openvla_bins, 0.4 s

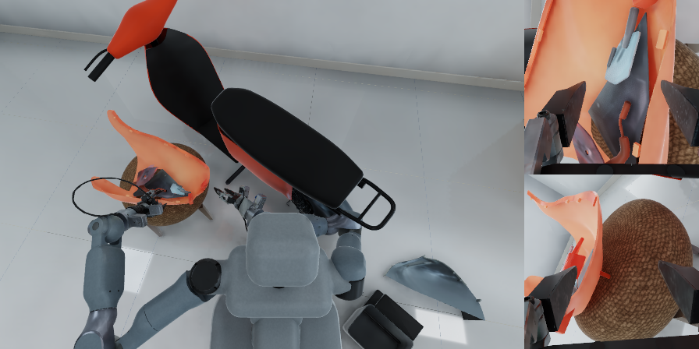R -193 68 1235, -72 -45 53, 55 10 83, 70. L -429 100 1160, 30 -28 91, 9 96 27, 62. Camera 1587, -2 -47 -88

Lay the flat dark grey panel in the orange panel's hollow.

128 128 128 128 128 128 176 123 135 111 133 133 123 160
